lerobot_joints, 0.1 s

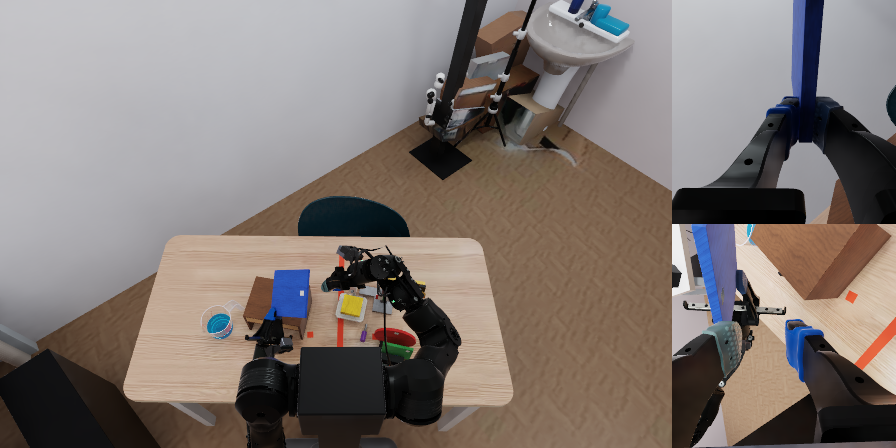R joints 53 27 -40 93 86 -21 -73, 297 28 298, -3 74 -68, 39 -62 -68, 31. L joints 13 -4 -14 71 31 29 -66, 260 182 215, 88 -17 44, 26 -59 -76, 8. Camera -180 -2 1279, 57 1 -82, 1 -100 -1
{"right_j1.pos": 52.9, "right_j2.pos": 27.4, "right_j3.pos": -40.5, "right_j4.pos": 92.5, "right_j5.pos": 86.2, "right_j6.pos": -21.1, "right_j7.pos": -73.1, "right_grip.pos": 32, "left_j1.pos": 12.9, "left_j2.pos": -4.4, "left_j3.pos": -13.5, "left_j4.pos": 71.3, "left_j5.pos": 30.9, "left_j6.pos": 28.6, "left_j7.pos": -65.7, "left_grip.pos": 8}

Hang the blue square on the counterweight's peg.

{"right_j1.pos": 53.1, "right_j2.pos": 21.4, "right_j3.pos": -35.8, "right_j4.pos": 90.0, "right_j5.pos": 81.3, "right_j6.pos": -23.2, "right_j7.pos": -77.4, "right_grip.pos": 33, "left_j1.pos": 12.9, "left_j2.pos": -4.4, "left_j3.pos": -13.5, "left_j4.pos": 71.3, "left_j5.pos": 30.9, "left_j6.pos": 28.6, "left_j7.pos": -65.7, "left_grip.pos": 0}
